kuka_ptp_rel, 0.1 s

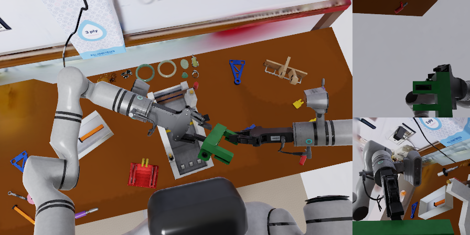R joints -14 83 -67 -108 -57 -92 170, 210 -168 288, 24 89 -38, 38 -45 -81, 19. L joints -60 -109 87 48 64 103 -239, 233 -84 335, -53 -84 -11, 65 -49 58, 29. Camera 118 7 975, 25 -6 -97, -22 -97 0

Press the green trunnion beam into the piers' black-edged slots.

R: GRIP(0.0)
L: PTP_REL {A1 0.31, A2 -1.00, A3 0.43, A4 1.42, A5 0.51, A6 -1.20, A7 -0.71}
L: GRIP(30.0)
